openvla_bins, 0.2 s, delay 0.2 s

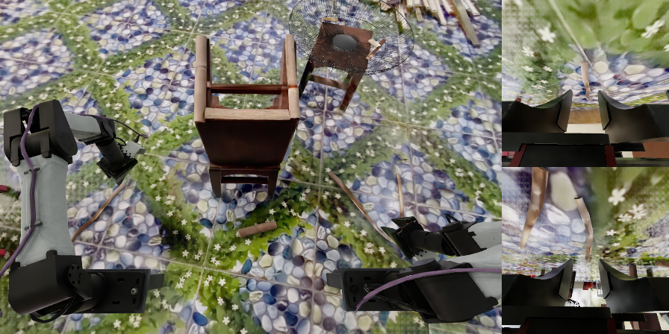R 501 212 809, -14 14 98, -85 49 -20, 49. L -523 43 871, -14 56 81, 81 53 -23, 49. Camera 899, 2 -40 -92

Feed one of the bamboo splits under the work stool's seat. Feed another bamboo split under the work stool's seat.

128 128 128 128 129 128 142 128 128 128 128 128 128 140
